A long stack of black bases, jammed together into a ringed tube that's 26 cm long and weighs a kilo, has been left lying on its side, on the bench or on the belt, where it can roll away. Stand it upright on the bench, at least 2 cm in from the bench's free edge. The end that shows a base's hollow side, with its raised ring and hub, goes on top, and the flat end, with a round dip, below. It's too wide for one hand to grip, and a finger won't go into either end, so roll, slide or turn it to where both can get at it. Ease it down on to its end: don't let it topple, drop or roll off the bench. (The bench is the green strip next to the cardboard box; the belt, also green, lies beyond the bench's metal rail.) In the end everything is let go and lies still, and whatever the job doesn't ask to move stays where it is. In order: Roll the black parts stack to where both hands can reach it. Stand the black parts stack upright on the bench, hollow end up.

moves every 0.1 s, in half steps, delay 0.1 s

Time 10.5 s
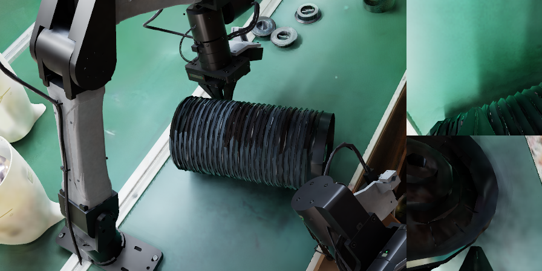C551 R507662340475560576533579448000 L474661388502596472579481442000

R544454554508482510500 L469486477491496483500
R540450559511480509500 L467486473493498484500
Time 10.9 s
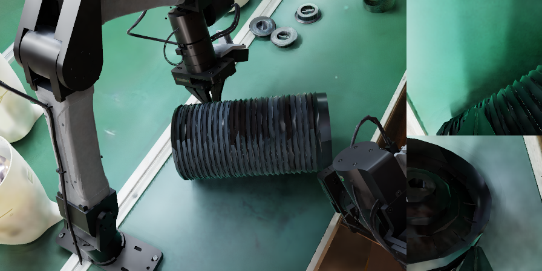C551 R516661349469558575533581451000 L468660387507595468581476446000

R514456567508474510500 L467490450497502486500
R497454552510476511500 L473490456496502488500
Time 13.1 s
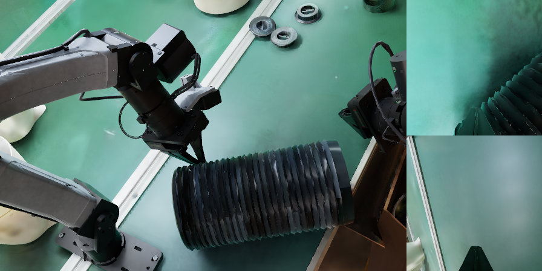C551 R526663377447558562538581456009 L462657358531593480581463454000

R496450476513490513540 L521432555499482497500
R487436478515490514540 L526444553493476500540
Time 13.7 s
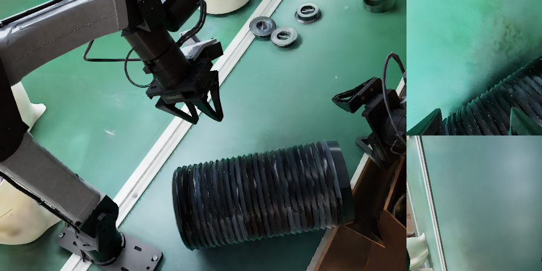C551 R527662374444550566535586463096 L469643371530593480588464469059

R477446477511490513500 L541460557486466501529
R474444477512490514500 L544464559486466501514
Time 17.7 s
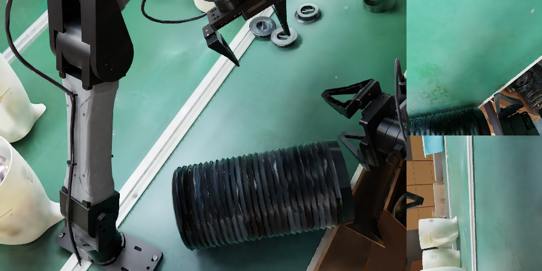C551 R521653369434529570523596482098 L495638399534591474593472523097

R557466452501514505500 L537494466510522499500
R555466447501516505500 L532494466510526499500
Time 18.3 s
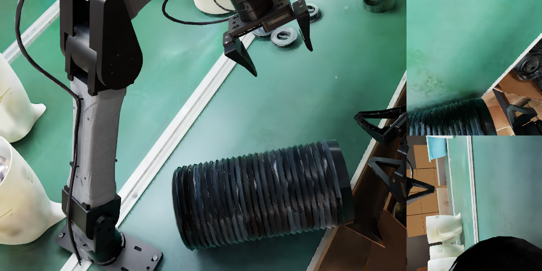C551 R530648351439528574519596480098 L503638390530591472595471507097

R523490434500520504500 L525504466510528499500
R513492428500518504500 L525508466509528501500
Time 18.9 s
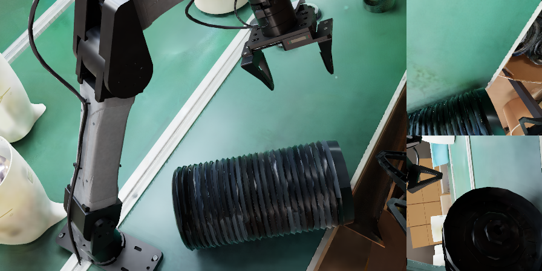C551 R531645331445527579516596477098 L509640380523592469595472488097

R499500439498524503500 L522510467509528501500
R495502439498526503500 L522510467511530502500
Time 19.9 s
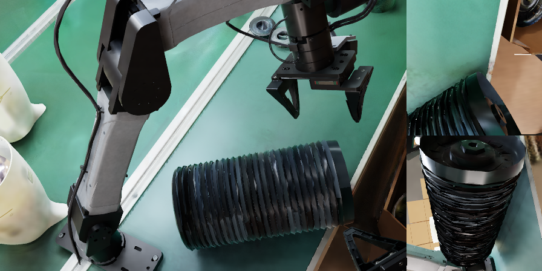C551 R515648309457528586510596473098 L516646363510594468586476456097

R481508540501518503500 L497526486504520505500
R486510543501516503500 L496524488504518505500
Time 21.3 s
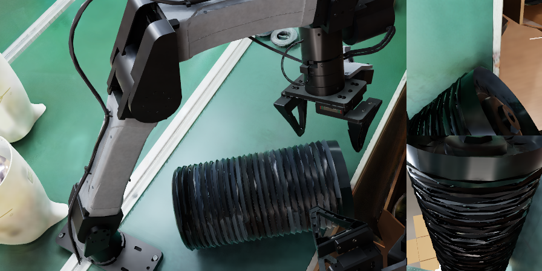C551 R507650318464527589504596473098 L516651357501594467579479442097

R509512524499508497500 L498508499503506502500
R509514517499506497500 L498506499
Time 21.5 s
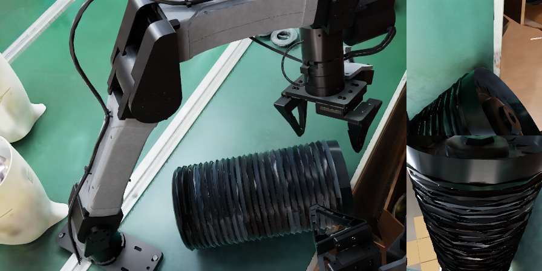C551 R507650319465527590503596473098 L516652356500595468579480442097

R506510510 L500506500
R501504505 L499502502
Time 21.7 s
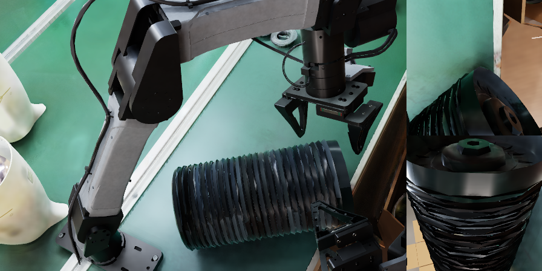C551 R508651320467527590504596472098 L516652356500595468578480441097

hold
hold
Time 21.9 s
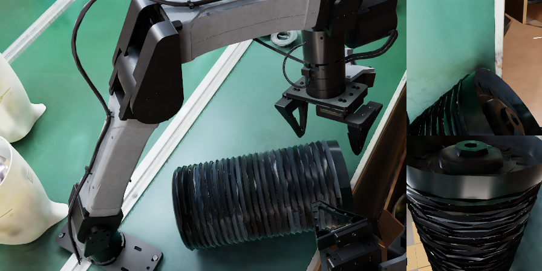C551 R508652320467527590504596472098 L516652356499595468578481440097

hold
hold
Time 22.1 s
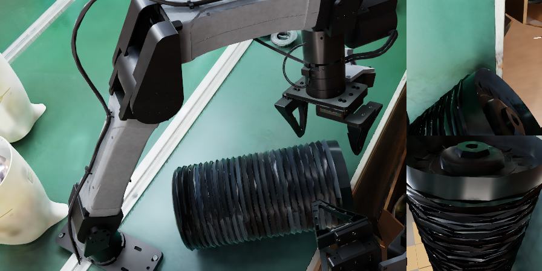C551 R508652321467527590504596472098 L516652356499595469578481440097

R496506514499510497500 L497512486
R491512527499520495500 L493526473499500502500
R492514533500528493500 L487528464
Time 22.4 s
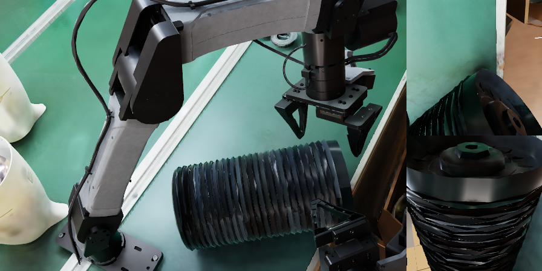C551 R507652322470528591505596472098 L515655355498595468577482439097

R498510531501530494500 L490510466
R510500529505526499500 L494484452490494497500
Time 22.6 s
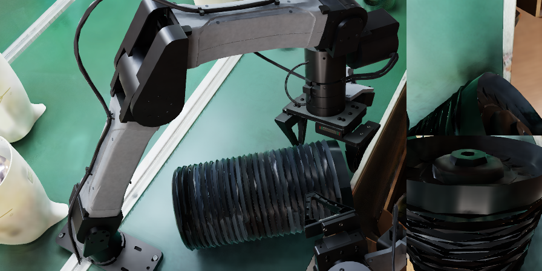C551 R506654326478529593505596471098 L514660352494594467577483438097

R520492528505520503500 L497460435481492496500
R524484526506516506500 L494450417471492499500
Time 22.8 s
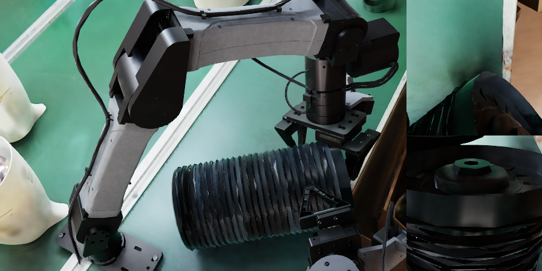C551 R506654328483528594504596472098 L513661350494594466577483439098

R526472530508516510500 L493440398460490501500
R524458530513516510500 L492434400461488500500
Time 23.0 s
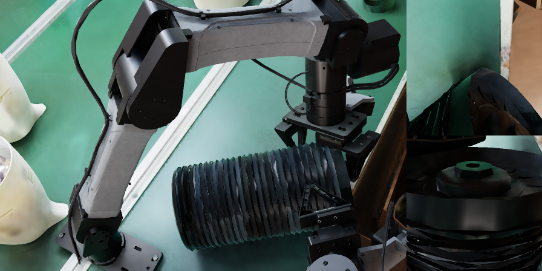C551 R507654328484528595504596472098 L513660350494594466577483438098

R520446533514518511500 L491428402461488500500
R521434536515518506500 L500420407462486494500
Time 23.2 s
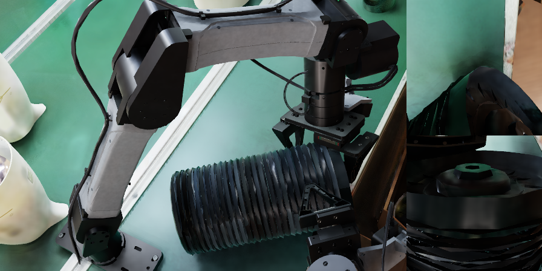C551 R506653328484528595503596473099 L512660349492594466577484439098

R521422538517518503500 L503412409463486492500
R531416546517516503500 L516408419463482487500
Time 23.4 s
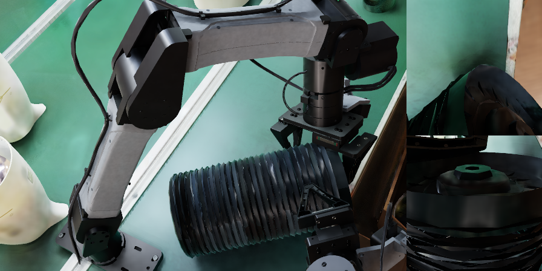C551 R506653328484528595504596473099 L511660349491593466577485439099

R536414552518512501500 L525406427464478486500
R546410563519506504500 L539408439464472483500
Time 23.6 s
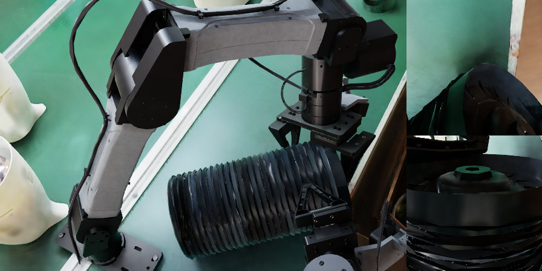C551 R506653329485527595506596473099 L511659349491593466578485439099

R555410572520502505500 L550410451464466478500
R559410580521494508500 L559416463464460478500
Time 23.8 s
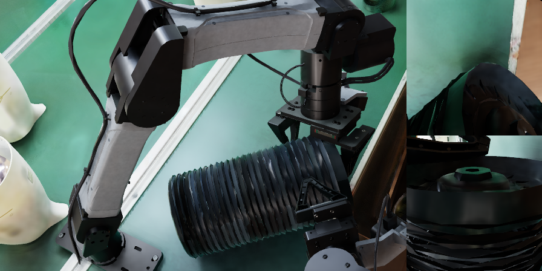C551 R507651331484526595509596475099 L511657352493594467579485441099

R559412580520488510500 L563424465461456479500
R557414583521482512500 L566430472458452480500
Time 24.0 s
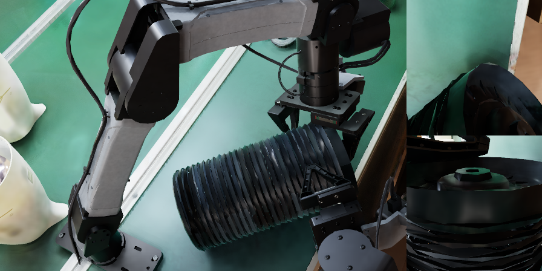C551 R510650336481525595513597477099 L513655357498595469582484446099

R550412584521476512500 L565436476456448481500
R540410585523472512500 L562436481455448478500
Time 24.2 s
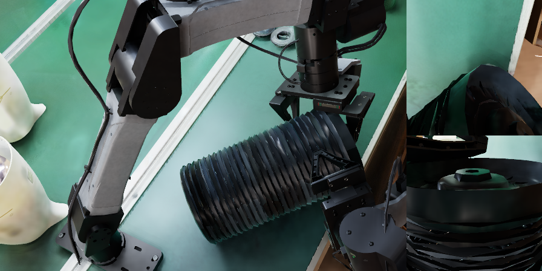C551 R513649341476524594515597479099 L515654363503595470587483453099

R529408585524468510500 L559438484453448477500
R507408586525466508500 L550438490452448476500
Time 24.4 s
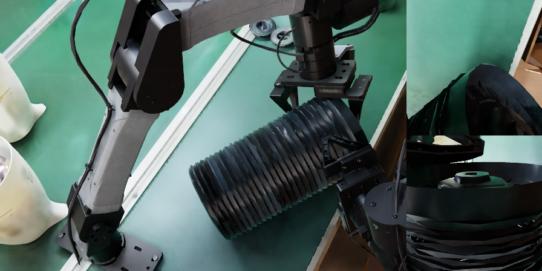C551 R517649347470524592517597480099 L516654369508595470591481464099

R487408588528462508500 L544442501454450475500
R475408565527466509500 L544444482459462475500
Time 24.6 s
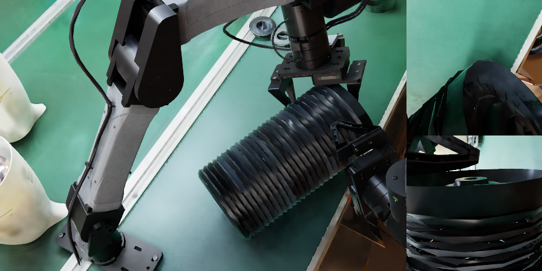C551 R521649353464524590518597482099 L516653374513594469595479475099

R459408557525462508500 L543442483460464474500
R446408556526456504500 L537442492461462472500
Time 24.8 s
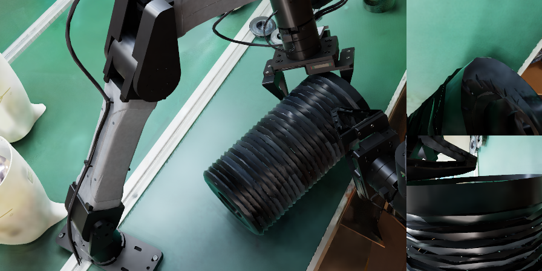C551 R522649359459523588519597484099 L514653379516594468596479485099

R446408544526462506500 L541442482461468472500
R433410534526458506500 L536440482461468467500
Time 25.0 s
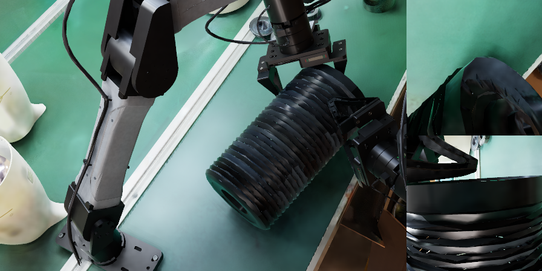C551 R522649364455523586521597485099 L512653384519593469597478493099

R426414530526456504500 L528440484465468465500
R414414528526452504500 L519440488466466463500
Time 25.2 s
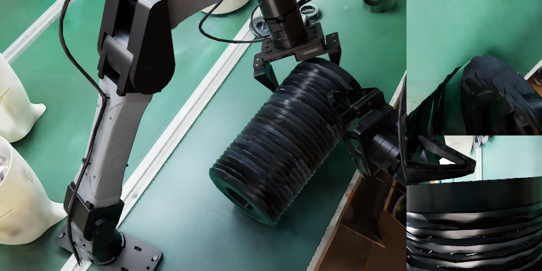C551 R521649368451524584522597486099 L511654387522592468597477500099

R405408518529450506500 L516428484469468463500
R405400506530452509500 L520416475473474463500
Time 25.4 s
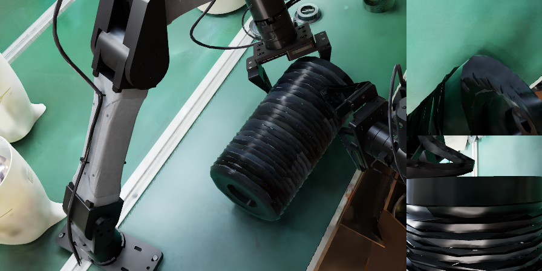C551 R520652372447525581524596485099 L508656390526591467597476510099

R406400497530454509500 L526414471476478462500
R412406487524460510500 L537420466478482463500
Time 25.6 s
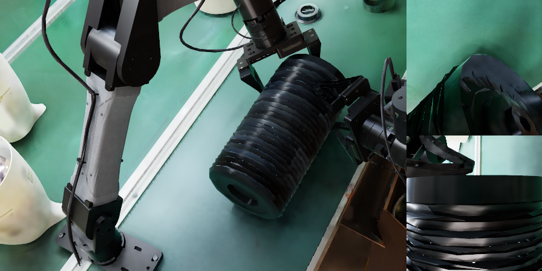C551 R517652375442525578524596488099 L505656392528590467596476516099

R415412482522462511500 L543424463478486463500
R420422478518464513500 L552430459479490464500
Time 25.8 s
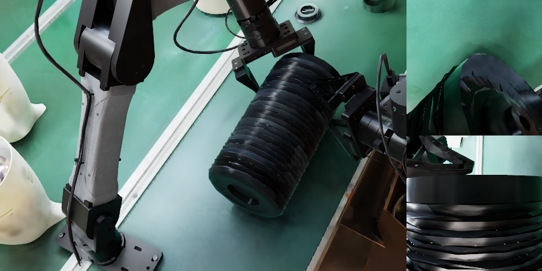C551 R516652376440525576525596488099 L503656393530590468595476519099

R421430476512466514500 L555436458479492464500
R425450474506468513500 L557444459480494467500
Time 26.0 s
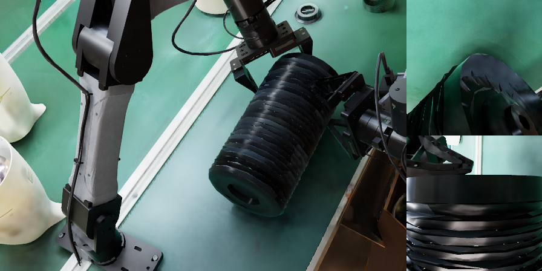C551 R516653377439525575524596487099 L503657394530590468595476521099

R429468471502470513500 L555450463482494468500
R444484473498474508500 L540460473487494476500
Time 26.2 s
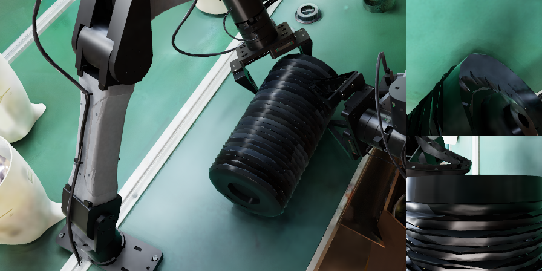C551 R516653377438526574524596486099 L503658394530590468595475521099

R456500476492480505500 L525470485491494483500
R456500476494480506500 L526470483491494483500
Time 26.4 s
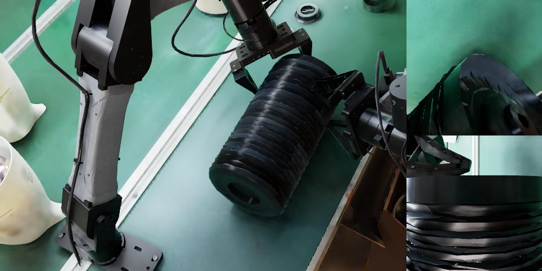C551 R516653377437527573524596486099 L502658394531590469595475521099

R467502480494486506500 L514476492494494490500
R476504486495488504500 L503482499499494495500
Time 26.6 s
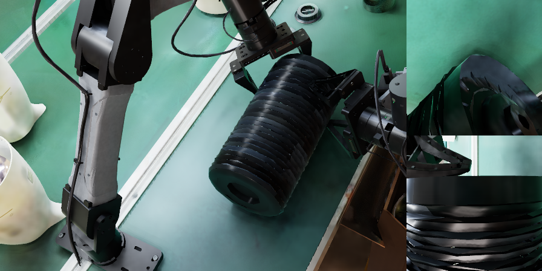C551 R516653377437527573524596485099 L502658394531590469595475521099

R479506488495490504500 L498484503499494497500
R485506486495490504500 L489486510501494498500
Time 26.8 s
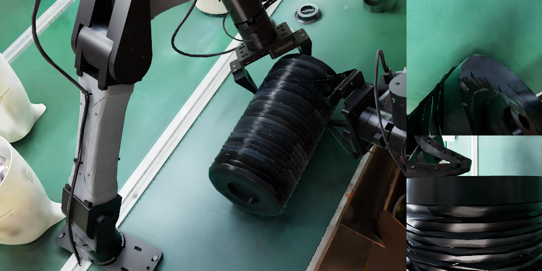C551 R516653378437527573524596485099 L502658394531590469595475521099

R492506486493492503500 L485488514502494501500
R493506484493492503500 L483490513503494502500
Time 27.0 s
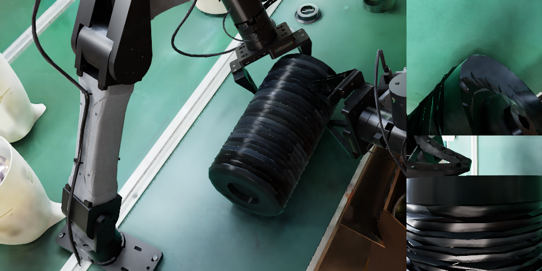C551 R516653377437527573524596484099 L502658394530590469595475521099

R494504483496492502500 L481490516503494502500
R496504484496494502500 L481490516503494502500
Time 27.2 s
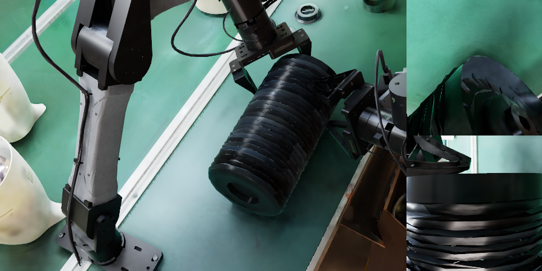C551 R516653377436527572523596484099 L502658395530590469595476521099

R500504481496494502500 L478490517503496499500
R503504479496494500500 L476490516
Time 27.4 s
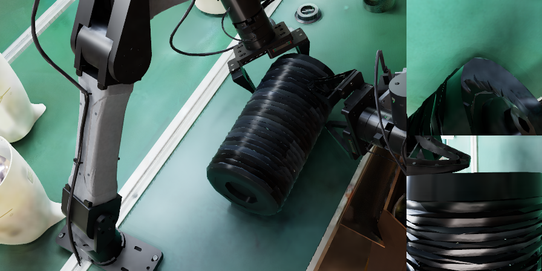C551 R516653377436527572523596484099 L501658396529591470595476522099

R510502476496494500500 L475488515
R506496478497494501500 L478488513
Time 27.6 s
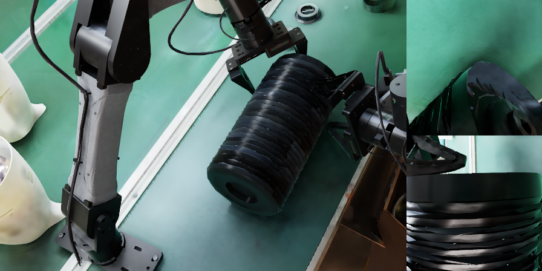C551 R516654377436528572523596483099 L500659397530591471595476522099

R503494479497494501500 L484488507
R501492479499494502500 L488488504
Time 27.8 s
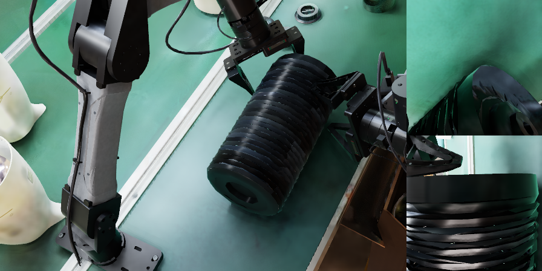C551 R517655377436528572523596483099 L499659398530591471595476522099

R501492479 L489488503
R501492479 L489488503
